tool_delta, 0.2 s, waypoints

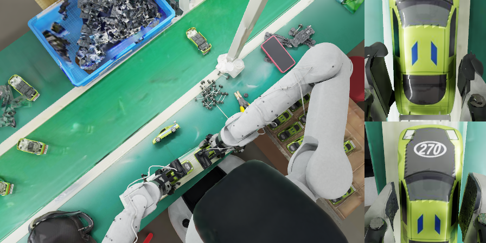R 104 1097 49, -41 87 -28, -56 0 83, 58. L -40 1099 -54, 42 86 28, 57 -1 -82, 58. Camera 1168, 0 99 16, 100 0 0

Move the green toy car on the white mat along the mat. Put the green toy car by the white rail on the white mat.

R482496533500500500484 L482500530501500499484
